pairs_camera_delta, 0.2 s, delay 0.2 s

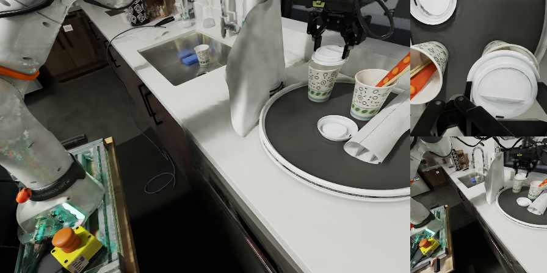R 341 -227 620, 19 69 69, -59 -48 65, 78. Camera 473, -16 -72 -67

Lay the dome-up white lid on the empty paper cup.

position x=-1 y=-3 z=+2 rotation rx=-0.7 ry=+0.9 rz=+1.5 grip=-25
